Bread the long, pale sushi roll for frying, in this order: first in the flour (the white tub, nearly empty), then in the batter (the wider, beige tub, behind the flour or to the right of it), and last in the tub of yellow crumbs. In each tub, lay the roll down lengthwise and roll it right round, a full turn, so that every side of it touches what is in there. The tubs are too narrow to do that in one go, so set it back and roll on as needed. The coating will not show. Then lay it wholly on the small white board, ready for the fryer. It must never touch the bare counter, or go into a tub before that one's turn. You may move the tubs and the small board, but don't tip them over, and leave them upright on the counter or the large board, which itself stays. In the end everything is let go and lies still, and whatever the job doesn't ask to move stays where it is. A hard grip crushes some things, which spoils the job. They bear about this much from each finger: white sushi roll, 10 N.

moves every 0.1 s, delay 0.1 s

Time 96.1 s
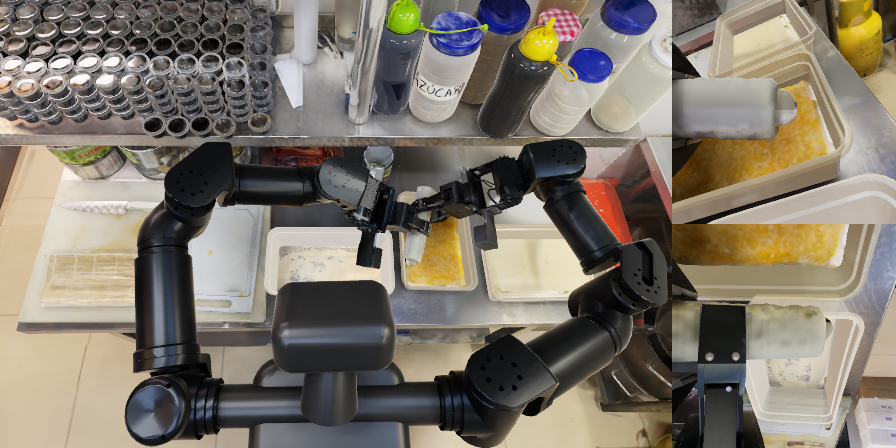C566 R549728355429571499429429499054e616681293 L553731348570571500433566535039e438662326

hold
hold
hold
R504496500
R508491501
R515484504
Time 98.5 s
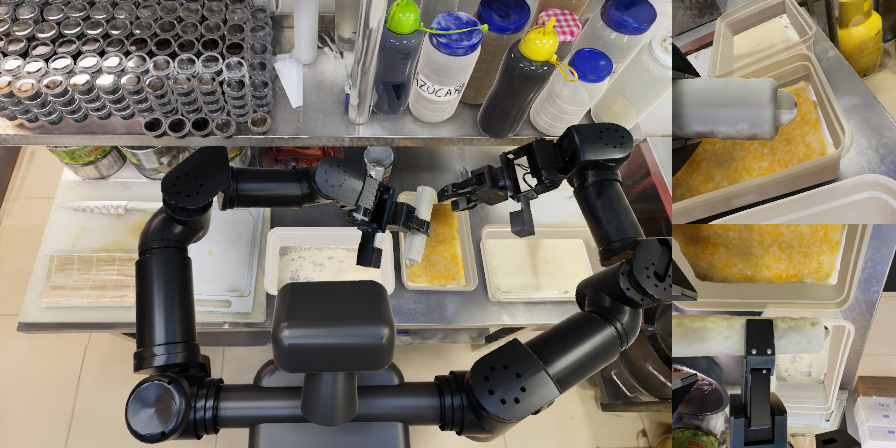C566 R563715357429571499429429499054e616674294 L552731347570572500432565534039e435666326

L455498498498496508500
L443499497497495510500
L439498497497494511500
L438499496496494511500
L439498495496495511500
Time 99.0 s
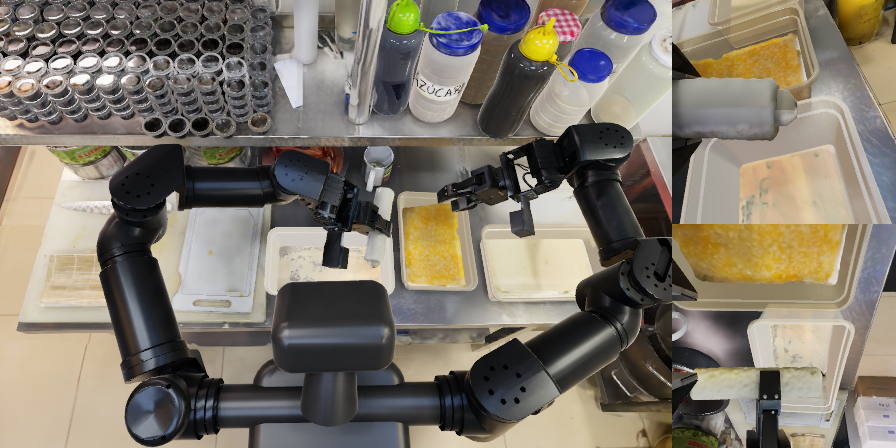C566 R563715357429571499429429499054e616674294 L526731346556583502420554525039e418660323

L439498496497495511500
L440498496497495511500
L439499496496494511500
L439499497496494511500
L439499496497494511500
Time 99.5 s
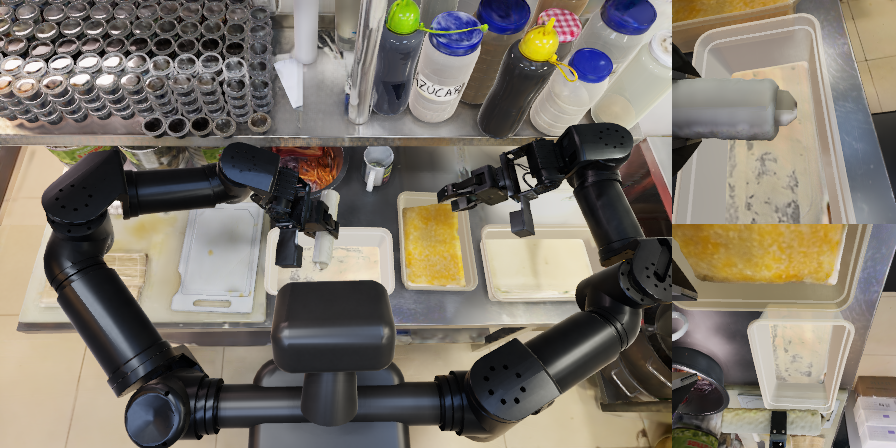C566 R563715357429571499429429499054e616674294 L494731345538593501408537513039e401654313

L439500496498495510500
L439502495498496510500
L439504496498497510500
L440506496499497510500
L440508497500497509500
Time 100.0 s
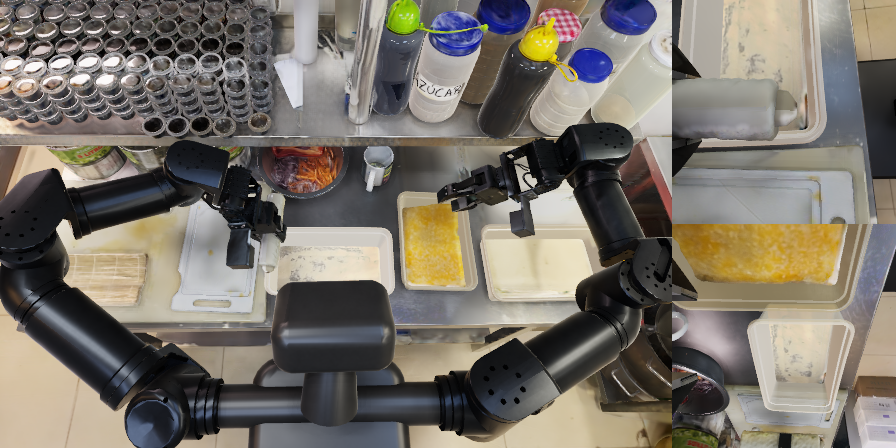C566 R563715357429571499429429499054e616674294 L462732343519598499402519505039e387653302

L440508495500499509500
L440509496499499509500
L440509496500498509500
L453507497500498507500
L468505497500499504500
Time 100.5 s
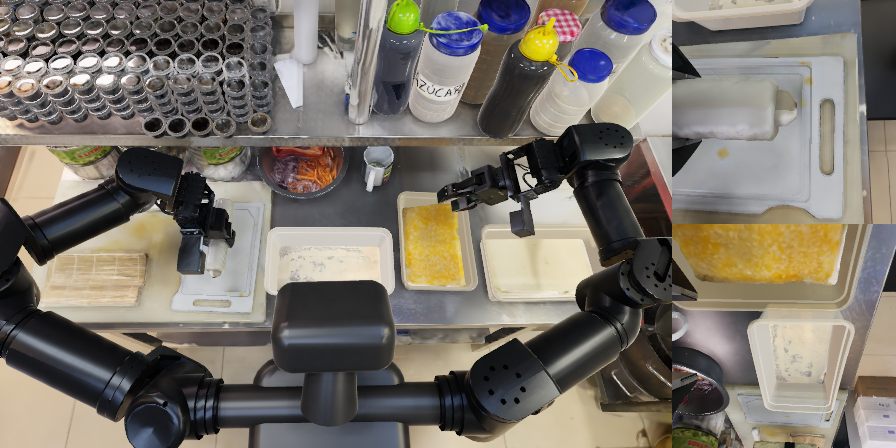C566 R563715357429571499429429499054e616674294 L432737342503600500400503503039e377655290

L485502499
L495501499
hold
hold
L500509500
L501517501
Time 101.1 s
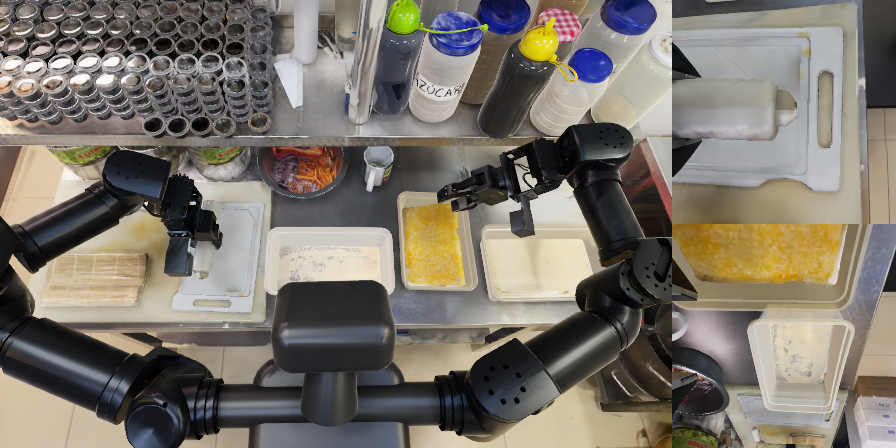C566 R563715357429571499429429499054e616674294 L426738341500600501400500503039e376656288

L503529501499501501500
L504537501499502501500
L503537498
L502534497
L501527498
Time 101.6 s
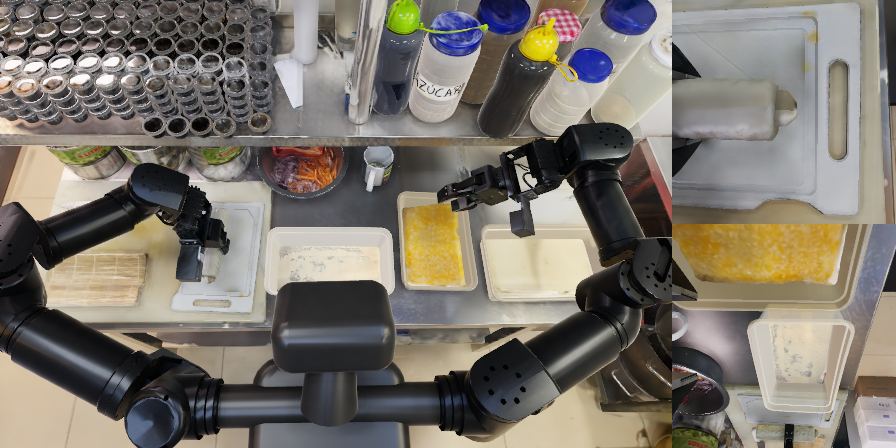C566 R563715357429571499429429499054e616674294 L427753343500600501400500504039e378660292

L500523497
L500515498
L501510497
L501505499499501500521
L500502499499501500521
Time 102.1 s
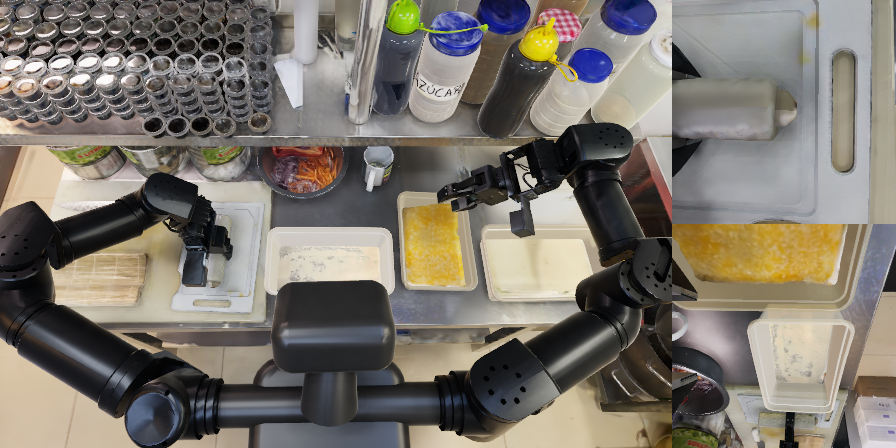C566 R563715357429571499429429499054e616674294 L427761343500600500400500505042e379663295

L500501499500500500515
hold
hold
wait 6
L500493500
L500485500
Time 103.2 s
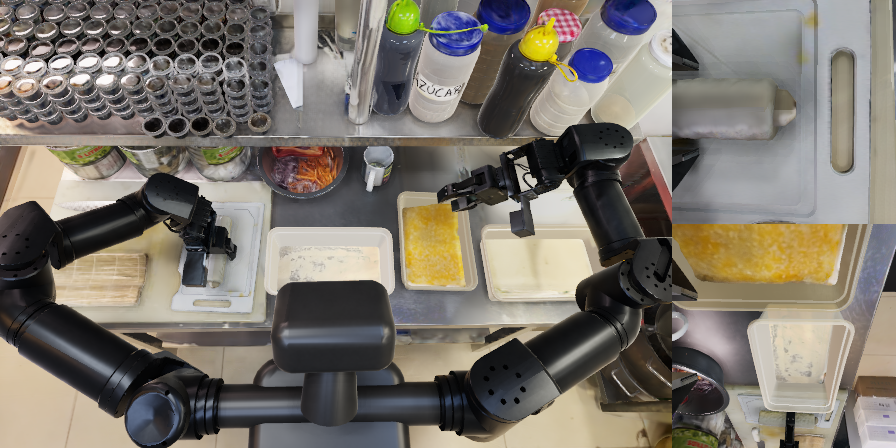C566 R563715357429571499429429499054e616674294 L427761342500600500400500505059e379662294

L500474501500500500507
L500467502501500499507
L501462499501500499506
L501459494
L501457491
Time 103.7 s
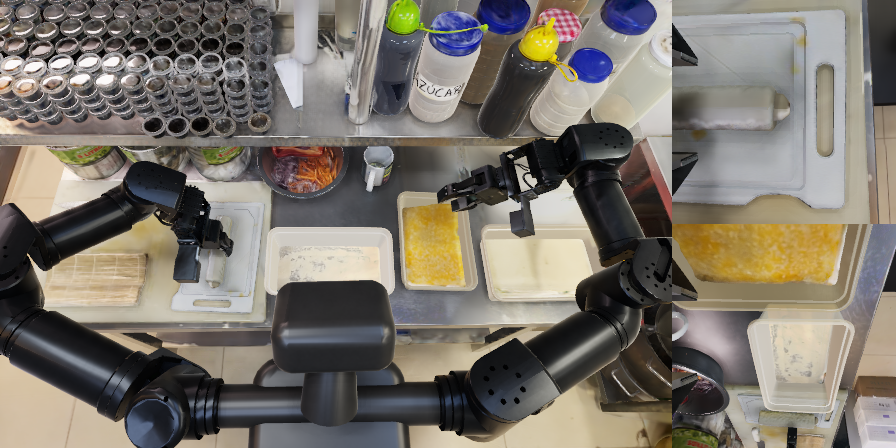C566 R563715357429571499429429499054e616674294 L427747340500600498400500505066e377659290

L501455488
L501465491
L501475494
L501486497
L501495500
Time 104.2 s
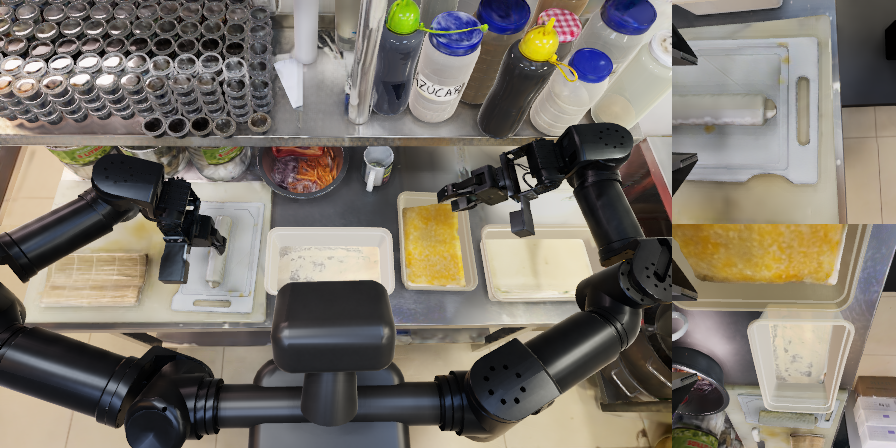C566 R563715357429571499429429499054e616674294 L427731335500600499400500505067e373655283

hold
hold
hold
hold
hold
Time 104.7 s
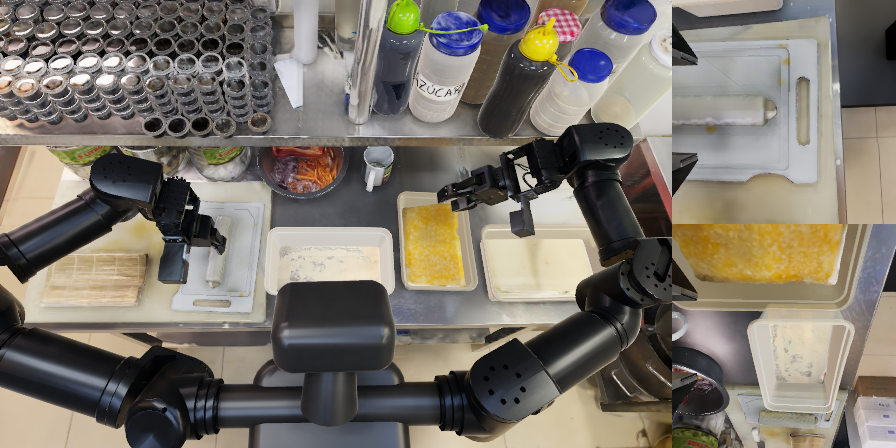C566 R563715357429571499429429499054e616674294 L427730335500600499400500505067e373655283

hold
hold
hold
hold
hold
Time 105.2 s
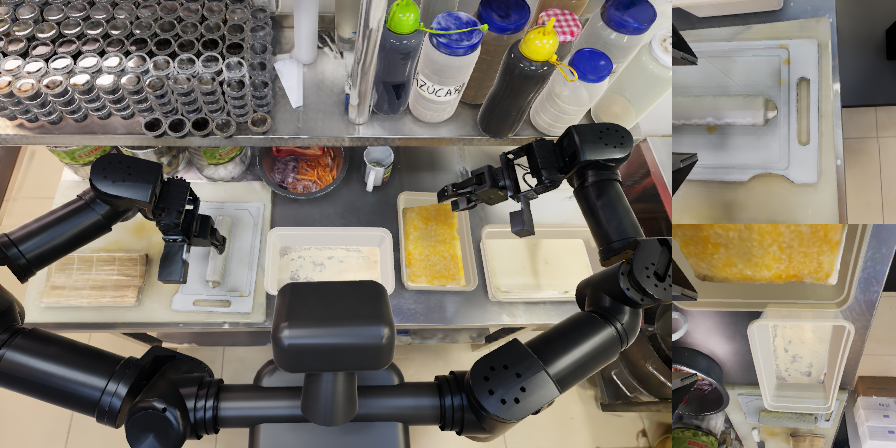C566 R563715357429571499429429499054e616674294 L427730335500600499400500505067e373655283

hold
hold
hold
hold
hold
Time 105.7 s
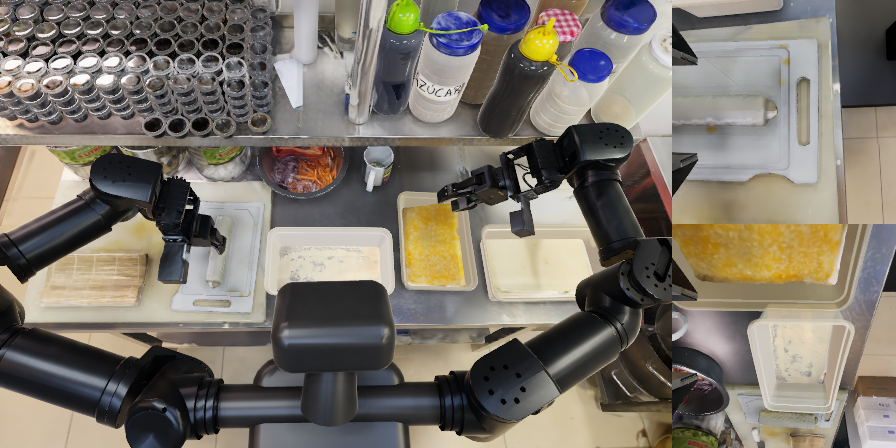C566 R563715357429571499429429499054e616674294 L427730335500600499400500505067e373655283

done
